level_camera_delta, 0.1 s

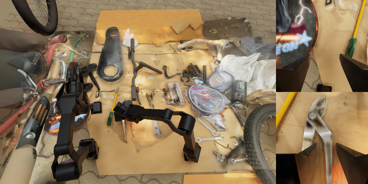R -43 879 387, -13 86 49, 98 3 22, 34. L -270 750 337, -3 97 25, 99 0 12, 54. Camera 896, 2 85 53, 100 -2 0

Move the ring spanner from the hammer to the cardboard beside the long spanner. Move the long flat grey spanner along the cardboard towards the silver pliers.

R501500499499500499501 L500500500500500500499
